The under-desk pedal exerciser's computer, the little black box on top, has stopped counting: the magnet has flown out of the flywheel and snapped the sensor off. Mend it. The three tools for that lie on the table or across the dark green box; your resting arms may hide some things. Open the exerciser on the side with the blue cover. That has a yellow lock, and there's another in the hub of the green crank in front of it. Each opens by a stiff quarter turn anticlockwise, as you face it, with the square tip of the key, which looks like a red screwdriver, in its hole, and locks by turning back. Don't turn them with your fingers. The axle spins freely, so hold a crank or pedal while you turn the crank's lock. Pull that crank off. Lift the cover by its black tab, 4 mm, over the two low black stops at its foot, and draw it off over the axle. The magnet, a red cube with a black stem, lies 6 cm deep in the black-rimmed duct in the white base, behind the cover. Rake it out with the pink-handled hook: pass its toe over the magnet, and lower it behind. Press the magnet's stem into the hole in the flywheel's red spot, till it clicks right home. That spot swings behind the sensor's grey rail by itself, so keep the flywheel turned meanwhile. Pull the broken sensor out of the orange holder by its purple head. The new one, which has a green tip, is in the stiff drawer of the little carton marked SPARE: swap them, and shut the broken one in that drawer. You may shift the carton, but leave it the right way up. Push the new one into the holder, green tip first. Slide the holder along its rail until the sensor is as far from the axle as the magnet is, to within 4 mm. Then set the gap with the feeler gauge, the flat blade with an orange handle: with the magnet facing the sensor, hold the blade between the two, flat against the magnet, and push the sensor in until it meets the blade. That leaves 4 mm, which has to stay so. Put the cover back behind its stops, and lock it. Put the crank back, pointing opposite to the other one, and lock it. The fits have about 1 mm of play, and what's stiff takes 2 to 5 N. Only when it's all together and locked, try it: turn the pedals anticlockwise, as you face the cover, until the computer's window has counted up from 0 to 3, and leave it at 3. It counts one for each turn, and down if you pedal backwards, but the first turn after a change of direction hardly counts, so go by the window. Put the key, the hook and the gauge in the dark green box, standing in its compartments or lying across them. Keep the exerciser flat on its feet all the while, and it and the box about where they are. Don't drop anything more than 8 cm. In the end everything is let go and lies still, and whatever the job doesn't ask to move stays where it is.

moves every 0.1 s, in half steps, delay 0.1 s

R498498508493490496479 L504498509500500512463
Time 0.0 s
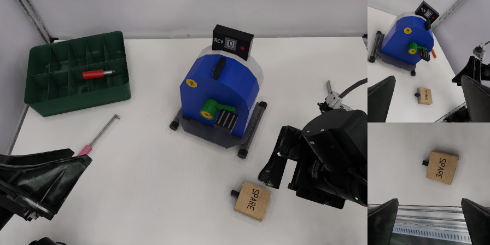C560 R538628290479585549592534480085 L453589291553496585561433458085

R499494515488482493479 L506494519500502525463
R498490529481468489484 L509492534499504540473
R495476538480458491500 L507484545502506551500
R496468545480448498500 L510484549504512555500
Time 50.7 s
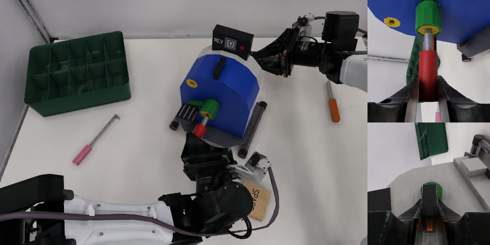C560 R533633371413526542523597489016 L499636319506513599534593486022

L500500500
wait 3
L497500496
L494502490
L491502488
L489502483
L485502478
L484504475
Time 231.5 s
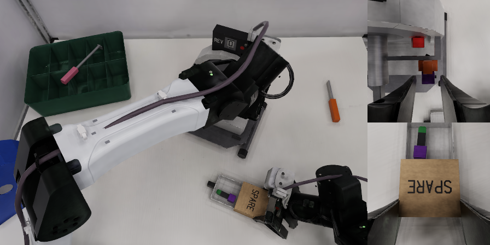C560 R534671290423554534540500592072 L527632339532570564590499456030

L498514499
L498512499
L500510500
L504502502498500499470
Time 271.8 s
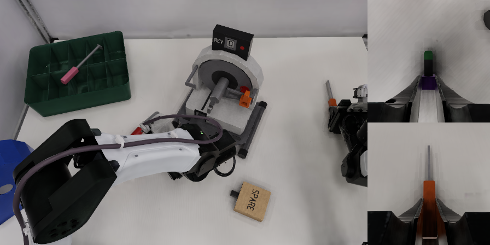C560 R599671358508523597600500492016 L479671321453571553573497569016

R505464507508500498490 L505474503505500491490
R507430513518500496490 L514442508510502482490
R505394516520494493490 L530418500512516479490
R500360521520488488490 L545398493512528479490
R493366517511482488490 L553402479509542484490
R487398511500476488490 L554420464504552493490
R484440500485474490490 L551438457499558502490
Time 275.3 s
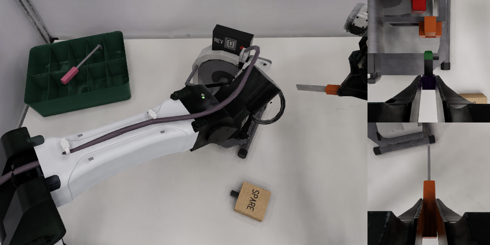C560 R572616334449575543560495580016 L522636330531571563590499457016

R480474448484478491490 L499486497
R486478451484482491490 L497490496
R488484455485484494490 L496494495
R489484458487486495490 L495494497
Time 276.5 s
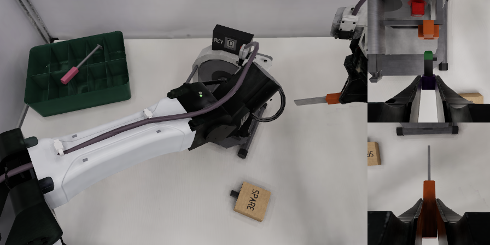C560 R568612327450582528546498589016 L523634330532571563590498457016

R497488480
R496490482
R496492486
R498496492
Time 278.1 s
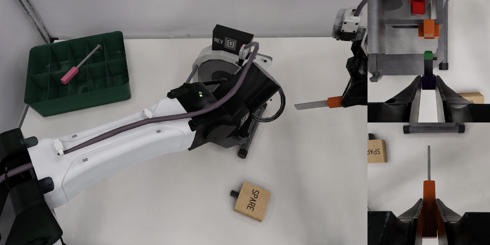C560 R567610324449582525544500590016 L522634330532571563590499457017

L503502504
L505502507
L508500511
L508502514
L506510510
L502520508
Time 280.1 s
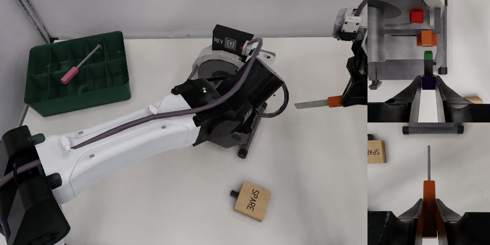C560 R567610324449582526544500590016 L524634332531570564590499456017

L504500505
L504496505
L505494503
L507492504
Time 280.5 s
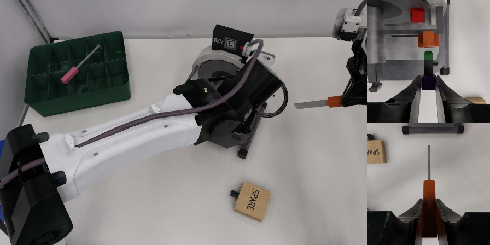C560 R567610324449582526544500590016 L524635333531571564590500456017

L507492504
L507492504
L508494507
L507496508
L509498509
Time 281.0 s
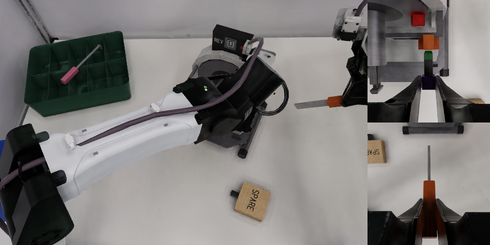C560 R567610324449582526544500590016 L524634334531570564590500457017

L509500509
L510502508
L507502508
L507502508
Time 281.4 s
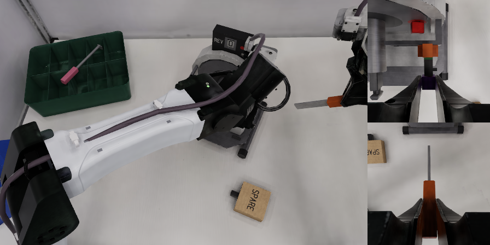C560 R567610324449582526544500590016 L525634335532570564590499457017

L507502508
L507502508
L507502508
L504502505
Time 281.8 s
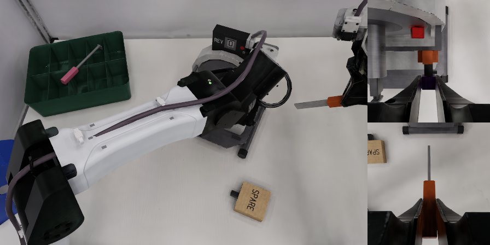C560 R567610324449582526544500590016 L526634337532570564590499457017

L504502502
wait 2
L497502501
L491502504
L485502506
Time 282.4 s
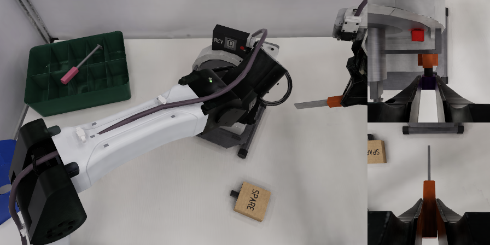C560 R567610324449582526544500590016 L526634337532570564590499456017

L481502506
L476502507500498500490
L469502506
L470502504
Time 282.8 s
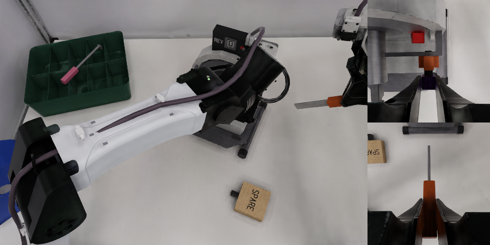C560 R567610324449582526544500590016 L526634338533570564589498455017

L470502504
L470502504
L470502504
L470502504502496505490
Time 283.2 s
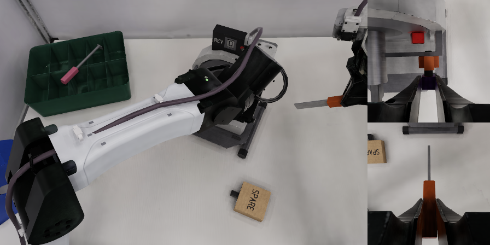C560 R567610324449582526544500590016 L526634338535569563589497455017

L471502503502496505490
L477502501500496504490
L483502498
L489502494
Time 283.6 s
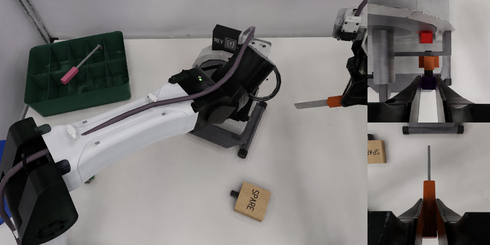C560 R567610324449582526544500590016 L524634339534569564590497456017

L492502493
L494502494
L494502494
L494502494
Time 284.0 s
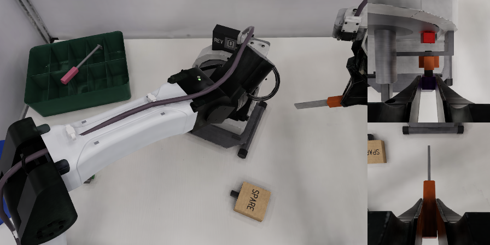C560 R567610324449582526544500590016 L523634340533569565590498456017

L495502493
L497502494
L498502495
L500502496
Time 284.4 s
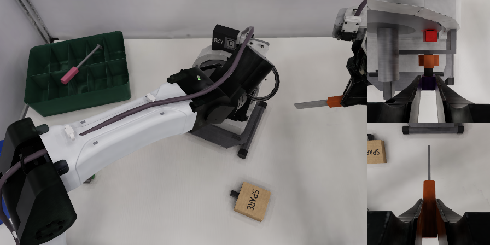C560 R567610324449582526544500590016 L523634339532569565590499457017

L502502496
L502502496
L502502496
L502502496
L502502496
L502502496
L504502497
hold
L506502497
L507502495
L510502494
L513502493
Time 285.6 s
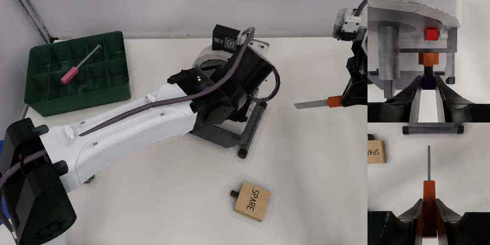C560 R567610324449582526544500590016 L522634339531569565590500457017

L515500494
L516500495
L515500497
L515500497
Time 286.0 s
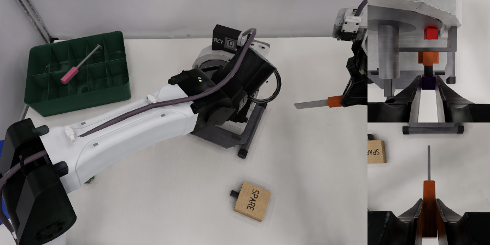C560 R567610324449582526544500590016 L522634339530569565590501457017

L514500499
L516500500
L516500500
L516500500
L516500500
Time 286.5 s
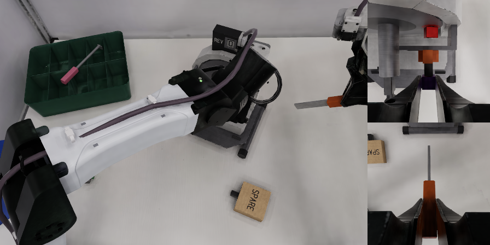C560 R567610324449582526544500590016 L522634338530570565590501457017

L517500502
L518500505
L518500505
L518500505501502494490
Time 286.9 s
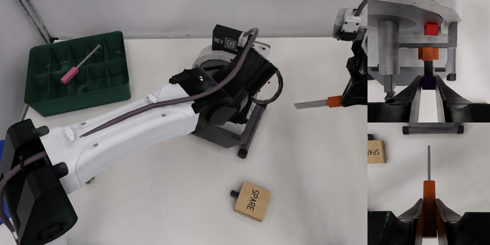C560 R567610324449582526544500590016 L522634338529571564591501458017

L518500505501502494490
L516500504501502494490
L514500503
L513500505
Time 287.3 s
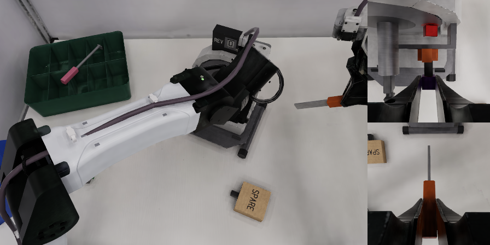C560 R567610324449582526544500590016 L522634338529571565591501458017

L511500504
L511500504
L508500502
L506500501
hold
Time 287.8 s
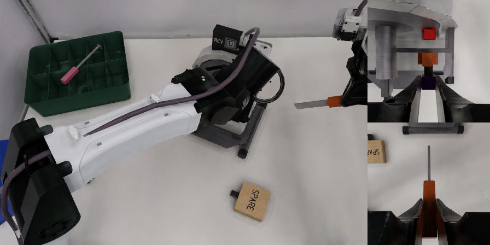C560 R567610324449582526544500590016 L523634339530570565591500458017

hold
hold
hold
hold
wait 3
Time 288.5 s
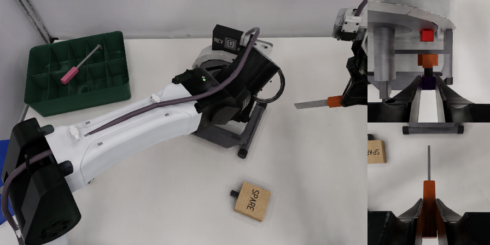C560 R567610324449582526544500590016 L524634339531569565590500457017

L497500501
L497500501500500500514
L497500501500500500513
L497500501500500500512
L488504500
L487504500501496507500
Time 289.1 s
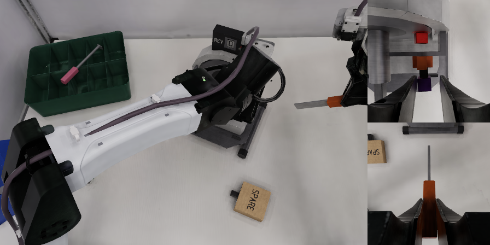C560 R567610324449582526544500590016 L526634339534569564590497456029

L487504500501498507500
L488502498502498505500
L477500483502496505500
L470496463503498504500
L472490464513498498500
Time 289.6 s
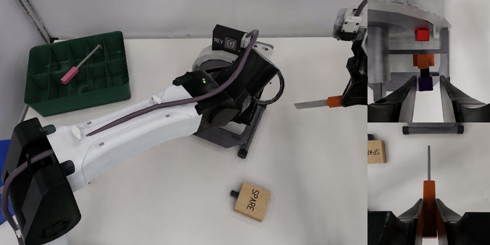C560 R567610324449582526544500590016 L523638337531572563590499456029

L480464473523498487500
R477490513499500493490 L494444494535496478500
R455482523501500485490 L501438510540496472500
R432472533505500482490 L505446516539496474500
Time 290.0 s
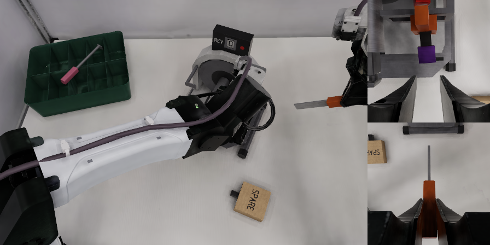C560 R565610324450583524544500590016 L520640330533567567590500456029

R423466540511504481490 L504450518538496477500
R436466538512510482490 L508446518536496481500
R442472543513512484490 L507444515536498481500
R446478545511514488490 L504442514534498480500
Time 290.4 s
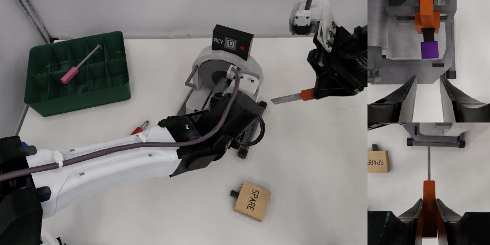C560 R551606327455586524541495591016 L520641331536557574590500456029

R449484547510512490490 L502444513533498482500
R467486539511510492490 L502444513527498485500
R474488538510510494490 L504444514524498486500
R479486534511508497490 L503446511523498487500
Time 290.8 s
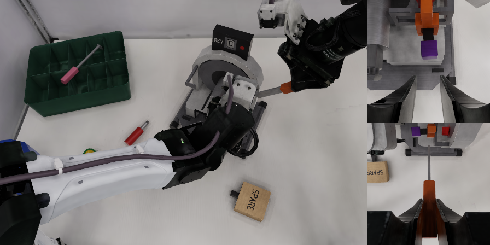C560 R544606331459588525543494590016 L520641331539548578590499456029

R476486535511506497490 L498452508523498487500
R475488534511504497490 L496454507522498489500
R478488531511504497490 L499454506519498490500
R481488531513504498490 L500450509517498489500
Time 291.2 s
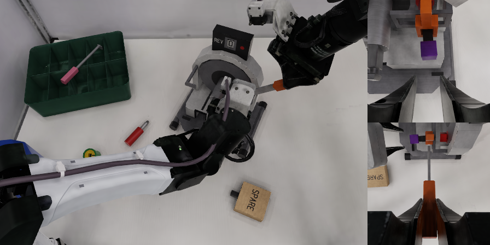C560 R541607333460588526544494590016 L520641331540544581590499456029

R485486528512502500490 L501450507516498491500
R489486524512502500490 L497454505520498488500
R494484524512502500490 L495458502526498487500
R496486520512502500490 L495464502529498484500
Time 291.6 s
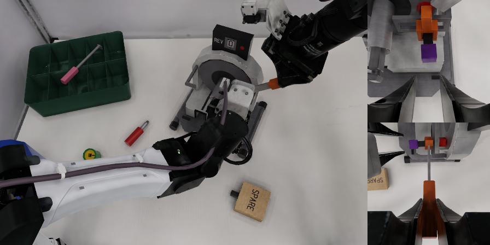C560 R539607334460588526545493589016 L520639331541538583590499456029

R496484520512502500490 L496468503532498483500
R496486520513502498490 L500468504532498483500
R497486519510500499490 L502464505531498481500
R497490514507500499490 L505466507524498486500
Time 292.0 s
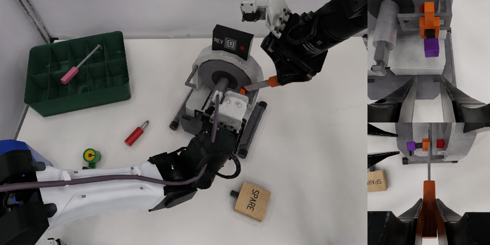C560 R539605335461587529545490589016 L519639330543525586589499455029

R500496509 L505472507517498489500
L505480507510498494500
L502492505
hold
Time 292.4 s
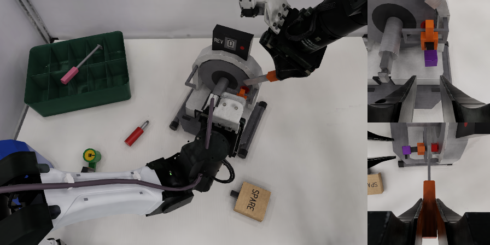C560 R539604337461586531545488588016 L519634331544517588590497456029

L501504503
L499506502
L500508500
L500508500
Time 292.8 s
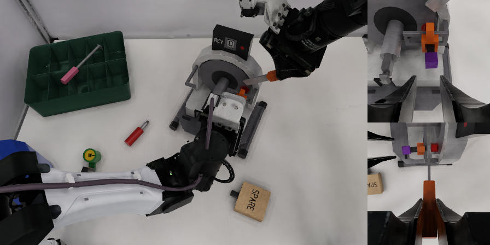C560 R539604337461586531545488588016 L519634331544516588590498456029

L500506500
hold
hold
hold
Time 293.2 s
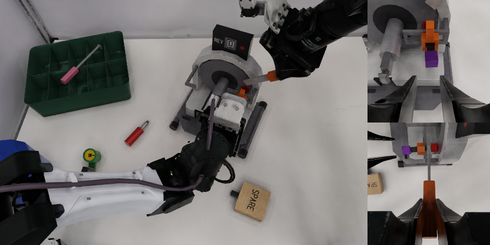C560 R539605337461587531545488588016 L519635331544517588590498456029

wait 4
R495510504 L500500500500500500472
R491514513495500502490 L500500500500500500472
R490520518493500501490 L500500500500500500482
R488524521493500501490
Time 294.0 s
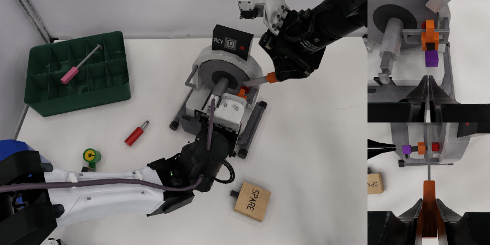C560 R538607337462588529545491589016 L519635331544517588590498456000

R490510515
R492492507
R494482503504500505490
R495482504504500505490
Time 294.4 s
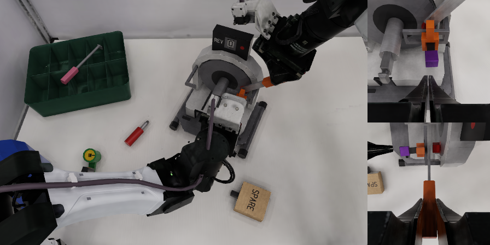C560 R538611339463589525545494589016 L519635331544517588590498456000

R495482504504500505490
R494484503504500505490
R494486503
R495492502
R497496501
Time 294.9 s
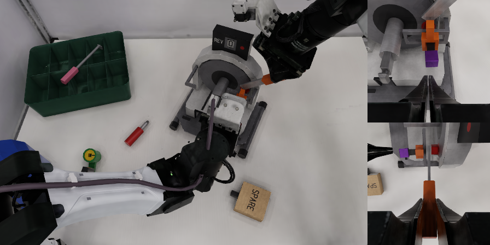C560 R537609339462588527545492589016 L519635331544517588590498456000

R497500501
R500506500
R500506500
R498516504495500497490
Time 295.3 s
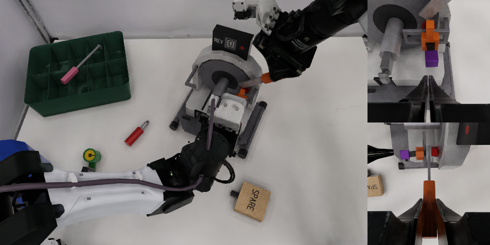C560 R537609339461588527545493589016 L519635331544517588590498456000

R497526505492500498490
R497536510489500496490
R498538508489500496490
R498528504491500495490
R499522502493500496490
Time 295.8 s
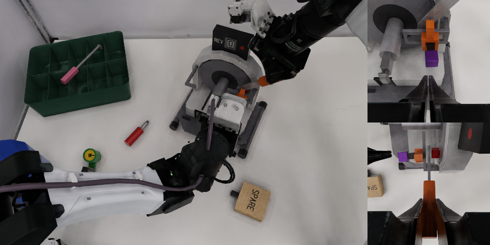C560 R536614341462590523545496589016 L519635331544517588590498456000

R500518500495500497490
R500520500495500497490
R500520500495500497490
R502518501
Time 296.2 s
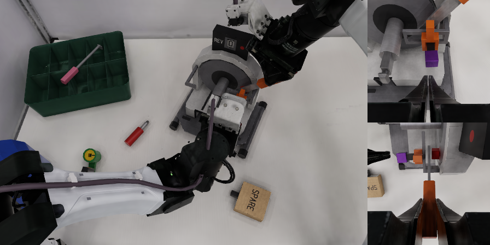C560 R536616341463590521545497589016 L519635331544517588590498456000

R500516500
R502514501
R504512502
R504510505
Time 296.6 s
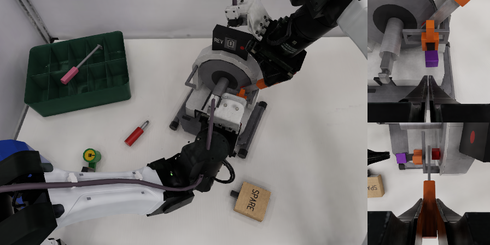C560 R536616342463590521545498589016 L519635331544517588590498456000

R506510506
R503508506
R504504505
R504500505
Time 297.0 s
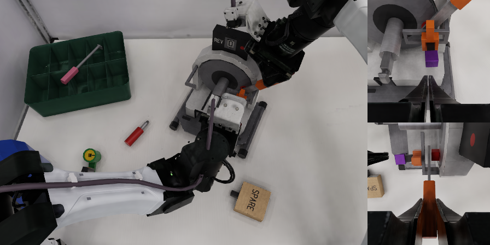C560 R536618342463591520545499589016 L519635331544517588590498456000

R504500502
R505502498
R506504497
R506506497
